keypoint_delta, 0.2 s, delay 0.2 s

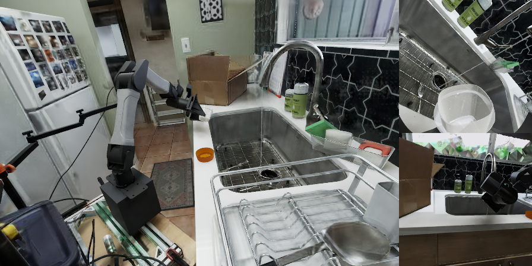R -29 356 909, 93 34 -17, 15 -74 -66, 52. Camera 687, -6 43 90, 99 13 0

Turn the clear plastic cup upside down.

R495491501490502439515488564
